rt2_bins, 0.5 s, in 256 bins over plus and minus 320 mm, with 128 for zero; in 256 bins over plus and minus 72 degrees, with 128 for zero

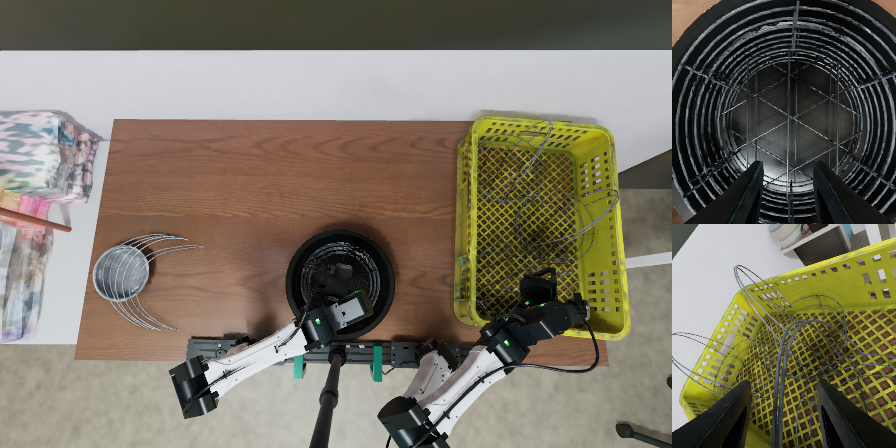R 208 -504 269, 61 -70 -37, -73 -31 -61, 42. L 181 8 165, 42 -9 -90, -21 -98 0, 32. Camera 149 -1 1102, 22 1 -98, 2 -100 -1

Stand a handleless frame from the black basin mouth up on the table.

0 120 130 137 128 129 128 133 134 126 116 128 128 128 164
